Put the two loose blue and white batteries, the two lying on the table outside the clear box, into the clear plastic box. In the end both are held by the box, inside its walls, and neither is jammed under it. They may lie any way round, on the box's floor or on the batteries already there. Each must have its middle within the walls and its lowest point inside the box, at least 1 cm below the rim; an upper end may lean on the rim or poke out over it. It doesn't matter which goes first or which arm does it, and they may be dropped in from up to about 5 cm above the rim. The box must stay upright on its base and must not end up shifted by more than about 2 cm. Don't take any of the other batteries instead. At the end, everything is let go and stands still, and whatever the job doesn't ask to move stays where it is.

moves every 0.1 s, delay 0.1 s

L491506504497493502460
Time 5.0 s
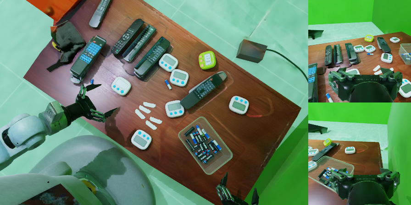C579 R569717225535558574589505455104e467661122 L457717301566558547558500418104e339642211

L482512508493486503460
L480513509492484504460e505504497
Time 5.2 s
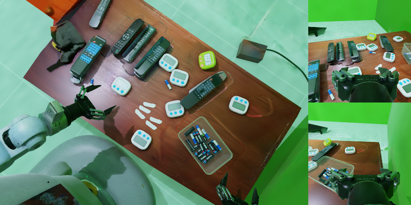C579 R569717225535558574589505455104e467661122 L454719302562561549564498423083e341642210

L480513511492484504461e503506504
L484513509492485504473
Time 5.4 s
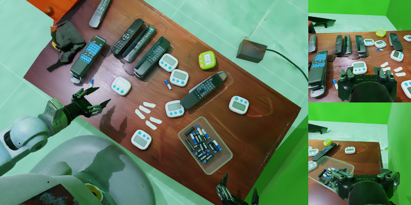C579 R569717225535558574589505455104e467661122 L449723305553567553573496432056e342643208

L483513510492484504486
L483512512492484504500e514514501
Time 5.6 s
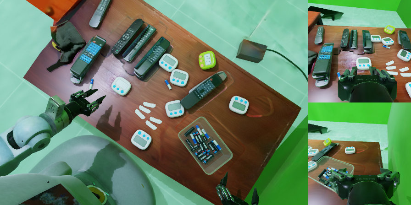C579 R569717225535558574589505455104e467661122 L445726306544572554580494441037e345645207

L482513512491484504500e512516508
L485514510492486505500
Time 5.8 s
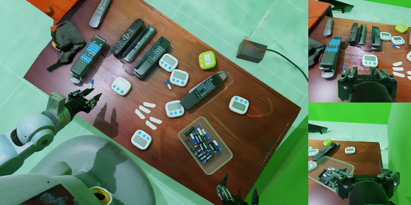C579 R569717225535558574589505455104e467661122 L440729308535577553588493452035e349648206

L484515510492485505500
L492509506495491502500e509511508
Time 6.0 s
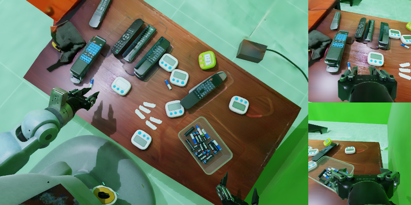C579 R569717225535558574589505455104e467661122 L436733310526581552592495462035e353652206

L492507506496492502500e501509514
L488511505495491504500
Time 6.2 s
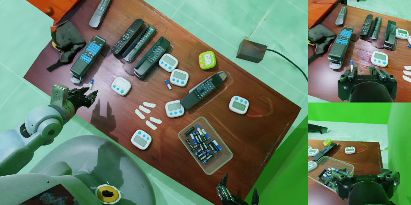C579 R569717225535558574589505455104e467661122 L434734311521584550595495469035e356655207

L492510504495491503500
L495506503497495502500e501507511
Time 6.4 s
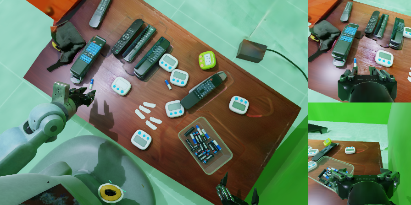C579 R569717225535558574589505455104e467661122 L432737311516586548597496475035e359657208

L496505502497496501500e493505517
L494506502497496502500
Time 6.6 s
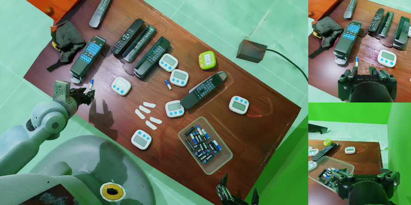C579 R569717225535558574589505455104e467661122 L430738312513588546598497479035e360658210

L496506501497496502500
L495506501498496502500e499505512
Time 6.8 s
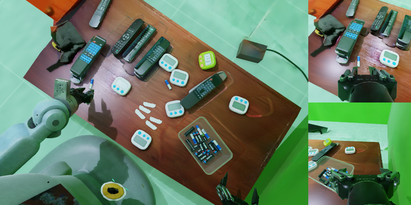C579 R569717225535558574589505455104e467661122 L429739312510589545598498482035e360659211

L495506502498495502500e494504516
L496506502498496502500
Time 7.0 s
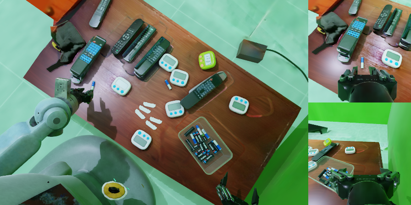C579 R569717225535558574589505455104e467661122 L428740312507590544599499486035e360660213

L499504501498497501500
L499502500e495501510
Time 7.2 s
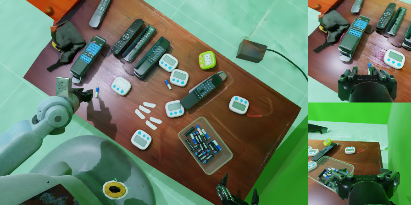C579 R569717225535558574589505455104e467661122 L427741312505590542599500488035e360661215

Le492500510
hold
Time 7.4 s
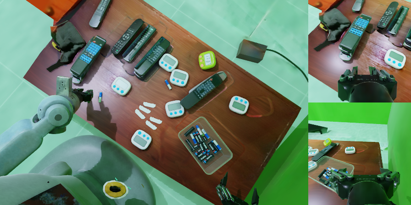C579 R569717225535558574589505455104e467661122 L427741312504591542599500490035e360661217

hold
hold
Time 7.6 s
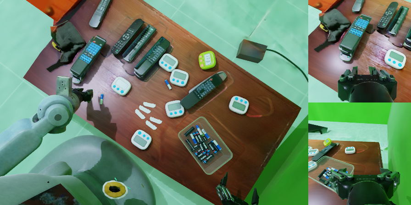C579 R569717225535558574589505455104e467661122 L427741312504591542599500490035e359661217

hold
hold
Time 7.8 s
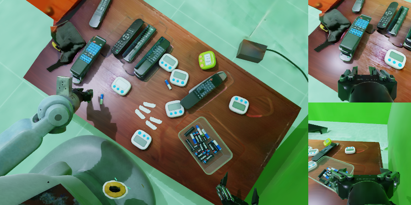C579 R569717225535558574589505455104e467661122 L427741312504591542599500490035e359661217

L508500489495499500500
L515499481492498500500
L519496483493498499500e508508509
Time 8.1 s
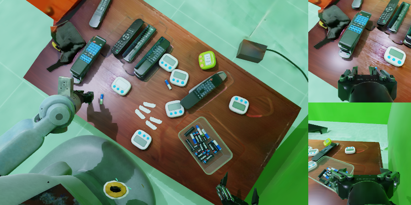C579 R569717225535558574589505455104e467661122 L428742309503593537600500491035e361662217

L513497490496499499500e497504515
L510497494497499500500
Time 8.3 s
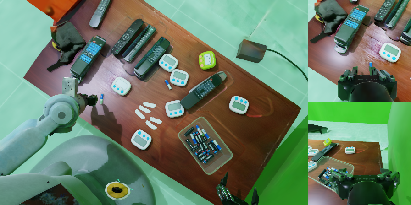C579 R569717225535558574589505455104e467661122 L432742305503594533600499492035e363664218

L509498492495499500500
L511499492495499499500e500505515
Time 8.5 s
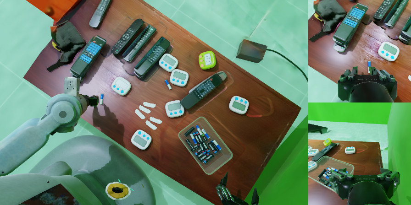C579 R569717225535558574589505455104e467661122 L433741303503595530600499493035e364665220

L507499495497499500500e493503519
L505499496498500501500
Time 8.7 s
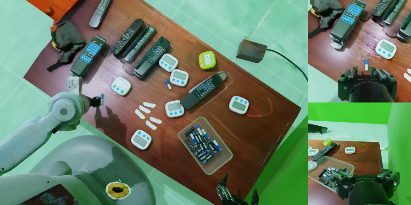C579 R569717225535558574589505455104e467661122 L435741302503596526600498494035e364666223

L505499495498500501500
L506500494497500500500e494502518
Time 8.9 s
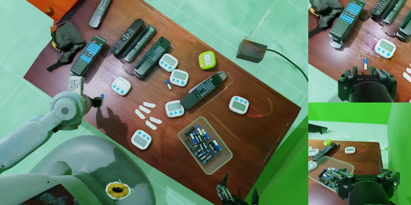C579 R569717225535558574589505455104e467661122 L436741301502597525600499494035e364666225

L506500494497500500500e490501525
L502499499
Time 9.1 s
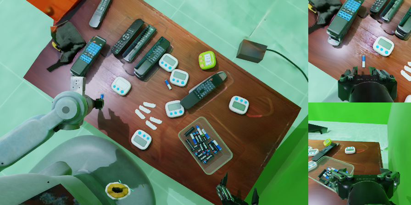C579 R569717225535558574589505455104e467661122 L438741299502597522600499495035e363667228

L503500498
Le496500507
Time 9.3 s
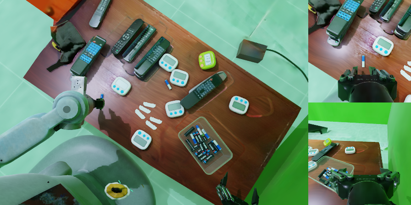C579 R569717225535558574589505455104e467661122 L438741299502598522600499494035e362667231

Le496500507
hold
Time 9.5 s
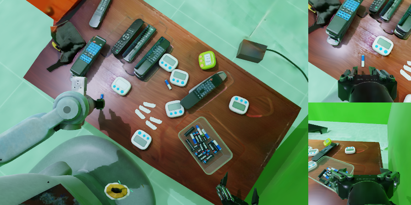C579 R569717225535558574589505455104e467661122 L438741299502598522600499494035e361667232

hold
hold
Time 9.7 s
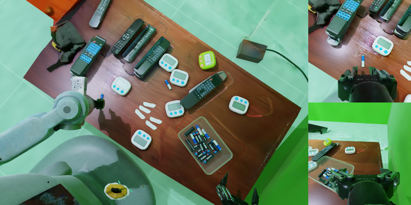C579 R569717225535558574589505455104e467661122 L438741299502597522600499494035e361667232

hold
L501507506
L503514511
L502518512e492500530
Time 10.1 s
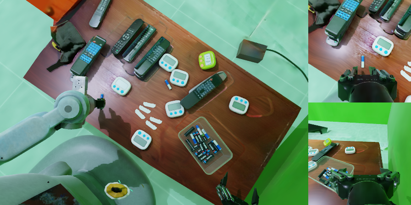C579 R569717225535558574589505455104e467661122 L439743300502598522600499494035e361667234

L500519511e488497535
L499517508
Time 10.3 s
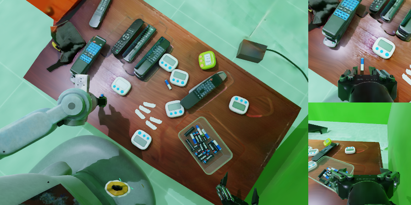C579 R569717225535558574589505455104e467661122 L439747302502598522600499495035e360667239

L501515504
L500511503e493496521
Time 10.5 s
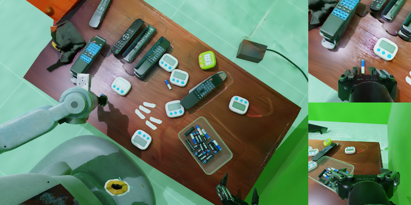C579 R569717225535558574589505455104e467661122 L439750304502598522600499494035e359667243

L499508503e491495524
L500504502500501500465
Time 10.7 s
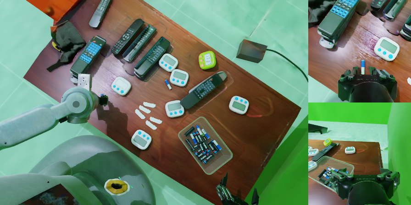C579 R569717225535558574589505455104e467661122 L439752304502598522600499495035e358666247

L501501499499500499465
L500500500500500500478
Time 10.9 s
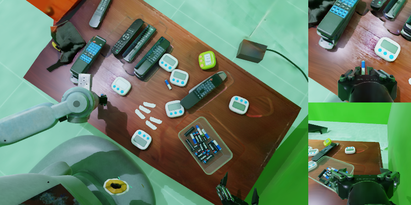C579 R569717225535558574589505455104e467661122 L439753304502598522600499495016e357666249

L500500501500500500492
L500500500500500500492
